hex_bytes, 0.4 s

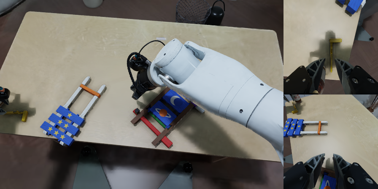R -18 622 316, -44 87 24, 51 2 86, 21. L -494 693 262, -1 100 -2, 2 -2 -100, 26. Camera 745, 0 91 41, 100 0 0

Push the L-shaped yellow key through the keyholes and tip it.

800800800800800800B8F8107F48DE8267F97FFAC9
